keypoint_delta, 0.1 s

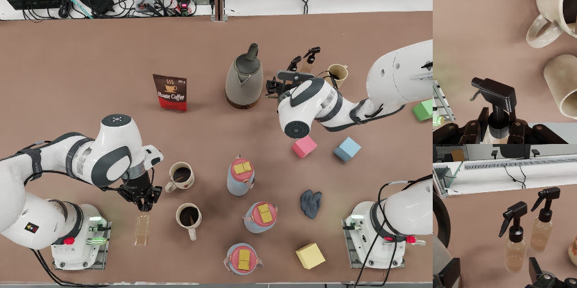R 251 892 606, 10 53 84, 99 1 -13, 86. L -252 897 130, 0 89 -46, 100 -3 -6, 27. Camera 1036, -2 93 36, 100 2 0

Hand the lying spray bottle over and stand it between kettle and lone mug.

R474443468491503494492501505 L499445539457515531511512533
